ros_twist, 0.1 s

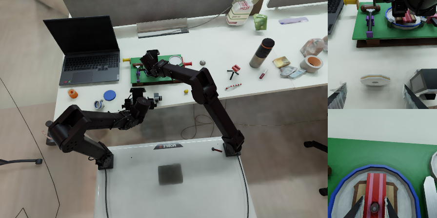R 514 30 56, 73 -2 -69, 0 -100 2, 26. L 299 120 71, 86 -5 -51, -7 -100 -1, 73. Camera -198 31 886, 46 -3 -89, -10 -100 -2

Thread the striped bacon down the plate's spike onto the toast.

right_twist: {linear: {x: 0.000, y: 0.001, z: 0.006}, angular: {x: 0.02, y: 0.02, z: 0.00}}
right_gripper: {position: 0.038}
left_twist: {linear: {x: 0.024, y: 0.005, z: -0.036}, angular: {x: 0.00, y: 0.00, z: 0.00}}
left_gripper: {position: 0.073}
